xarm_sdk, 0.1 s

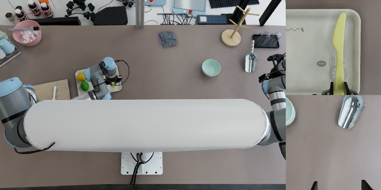R 413 -793 209, 2 5 -100, 18 -98 -4, 88. L 466 196 50, 1 0 -100, 21 -98 0, 24. Camera -187 21 1591, 35 -2 -94, -2 -100 1
right.set_servo_cartesian([413.2, -793.0, 208.8, -177.6, -1.9, 10.4])
right.set_gripper_position(850)
left.set_servo_cartesian([466.5, 196.4, 49.7, 179.9, -0.4, 12.3])
left.set_gripper_position(231)

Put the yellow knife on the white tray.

left.set_servo_cartesian([467.6, 193.4, 23.0, 179.9, -0.4, 12.3])
left.set_gripper_position(1)
